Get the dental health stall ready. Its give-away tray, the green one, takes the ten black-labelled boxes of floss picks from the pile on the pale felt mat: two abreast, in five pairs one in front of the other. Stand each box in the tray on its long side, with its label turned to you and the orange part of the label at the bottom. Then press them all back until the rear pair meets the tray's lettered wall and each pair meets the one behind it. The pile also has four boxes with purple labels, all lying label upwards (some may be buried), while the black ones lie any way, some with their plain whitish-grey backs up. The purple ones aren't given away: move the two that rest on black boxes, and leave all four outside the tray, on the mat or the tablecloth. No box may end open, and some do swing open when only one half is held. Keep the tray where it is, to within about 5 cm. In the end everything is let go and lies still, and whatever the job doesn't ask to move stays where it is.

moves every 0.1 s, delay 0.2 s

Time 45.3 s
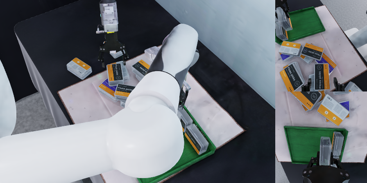C552 R524708390499600501588500548030e500617319 L477714443508586450401500484069e399627468

hold
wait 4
R501504499 L501505500
R502509498 L501510500
R501522497 L499521500
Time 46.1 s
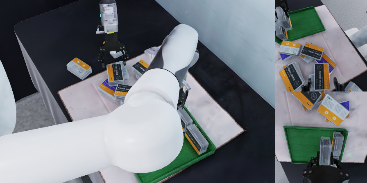C552 R525708390500600500588500548030e499616320 L477714443508587451401500484069e400625468

R500532497 L498528500
R498534498 L498525499
R498531499 L498518499
R498520499 L499509500499500501460
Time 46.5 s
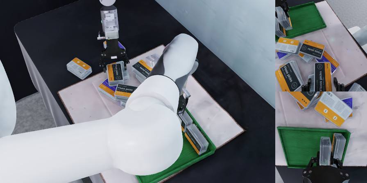C552 R526717390501600501588499548030e499620320 L477722443508587451401500484069e402628467

R498511499 L499503500499500501460e506496498
R499504500499500500514 L500500500500500501460e505493498
R499502500499500500509 L499501501501500500460
R499501499500500500507 L499495500500500500460
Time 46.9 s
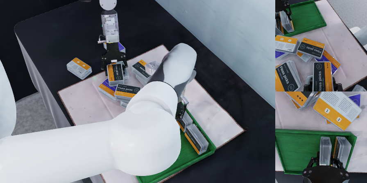C552 R525723390500600500588500548030e499625322 L477726443508586450401499484057e404629466

L498489500500500501460
R500492499 L502475497500502498490
R500484500 L506464493500503494490
R498471502503504503500 L515462485501508486490
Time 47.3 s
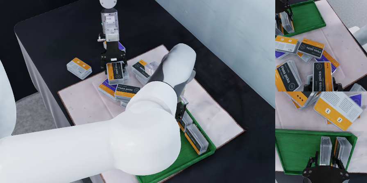C552 R525723389500600500587500549038e499624321 L477723443507587450401499484057e404627466

R495462504506508507500 L521467478502512480490
R491460508511515514500 L529472466505518473490
R486464512515519519500 L535476459508521467490
R482465513516524526515 L536477453510522466490
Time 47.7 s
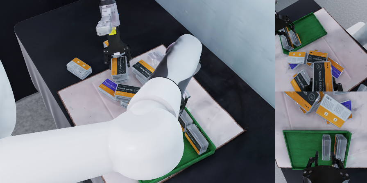C552 R523712391492600506591505541038e500620317 L485710437521585452403523498057e399621468

R478463515516527532515 L535478453512521466490
R482468513513524531509 L530480458512518471490
R486474510510519528500 L525483464511515477490
R490484506506512519500e500505492 L517488476508509485490
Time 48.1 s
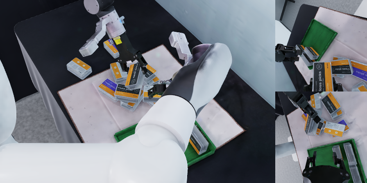C552 R514696397462586535592536513051e502623307 L501701420547577457429562533057e399619468

R494491503503507512500e500499496 L510493483505505490490
R498496500501503505500 L505496492502503495490
L500499496
hold
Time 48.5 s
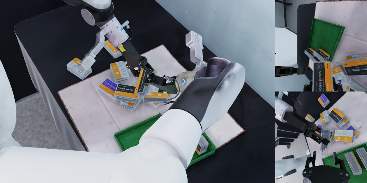C552 R510689400448571548582557503052e502626304 L507697412558571459448571548057e402619467

hold
hold
R497504502
R495507505
R489514509
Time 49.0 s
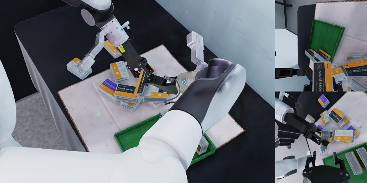C552 R510689400448571548581558502052e502627303 L507697411557570458448571548057e402619467

R484519514
R486516511500499500490
R490510508500499500490
R496504504500500500460
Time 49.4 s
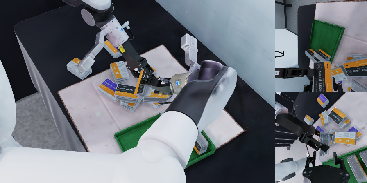C552 R507694403449571549582558502052e502629305 L507697411557570458448571548057e402619467

R497501502500500500460e500494502
R499500501500500500469e500492502
R500499500500499500472
R500499500500499500472 L500499500500500500514
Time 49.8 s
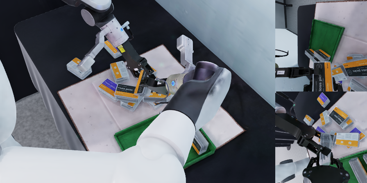C552 R505697405449571548581558502030e502630306 L507697411557570458448571548057e402619467

R500500500500500500472 L501499500501500500514
R502503499 L498496502501500500512
R504505497 L494494504
R510510491500499497490 L488491508503502501500
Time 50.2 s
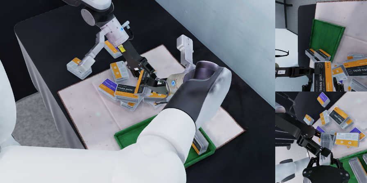C552 R505697405448571548581558502030e502629306 L507696411558570458449571548067e402618467

R514512487499497495490 L483489511505504501500
R520509478496494489490 L483498510513510503500
R524505474495491483490 L484509508520515505500
R530501465493485477490 L483518504527524508500
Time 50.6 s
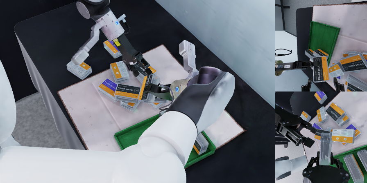C552 R508700402450573547583555504030e502629306 L503693414556572459450569552069e398616468

R536502457490481474490 L482524506531530510500
R539501454488479473490 L482525506530535513500
R540501452486478473490 L481526507528537516500
R533501459486480479490 L485524506522531514500e537502473
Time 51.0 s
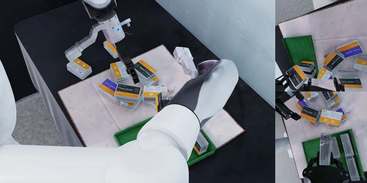C552 R522704385471592526595523521030e502619303 L494701417531592476473533591069e408609462

R528501466487483484490 L487522504517526513500e531508475
R519506478491488489490 L490523502511518510500
R511508486494493493490 L494522500506512507500
R505507493497497497490 L496516501503506504500
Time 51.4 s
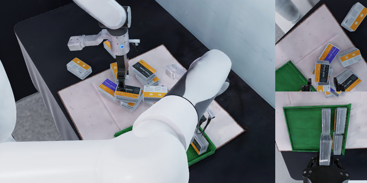C552 R536706369496600504590502544030e501611303 L488710419505600497512502599069e422608453

R501503499 L499508500e507497492
L500503501e504493494
L501501504
L500501503
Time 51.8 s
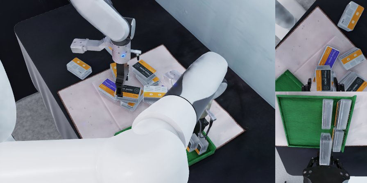C552 R538708366500600500588500548030e501611303 L486715418500600500519500598069e426610449

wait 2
R500505500 L500506502
R500510501 L501511502
R499522501 L500521501
R499531501 L500528500
